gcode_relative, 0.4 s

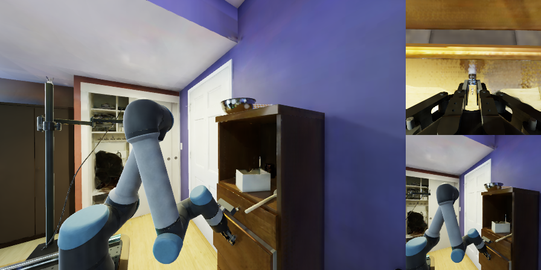R 511 -103 26, 54 0 -84, 1 -100 0, 11. Camera 120 -539 497, 50 87 0, 87 -50 0

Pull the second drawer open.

G91 G1 X-13.2 Y0.1 Z0.8 A0.0 B0.0 C0.0 S3.2
